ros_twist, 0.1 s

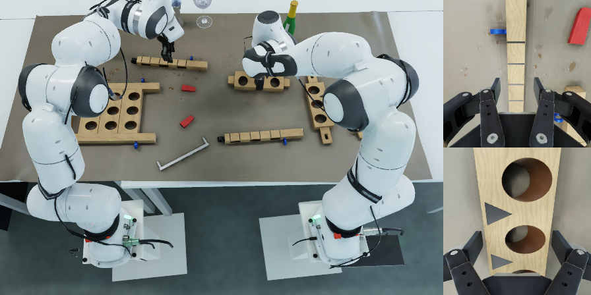R 547 -155 18, 0 -1 -100, -100 8 0, 87. L 639 198 70, 0 0 -100, -99 11 0, 52. Camera -228 -16 1160, 39 1 -92, -1 -100 -2

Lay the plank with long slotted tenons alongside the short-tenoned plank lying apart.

right_twist: {linear: {x: -0.019, y: -0.066, z: 0.101}, angular: {x: -0.11, y: 0.00, z: 0.04}}
right_gripper: {position: 0.088}
left_twist: {linear: {x: 0.000, y: 0.000, z: 0.000}, angular: {x: 0.00, y: 0.00, z: 0.00}}
left_gripper: {position: 0.052}
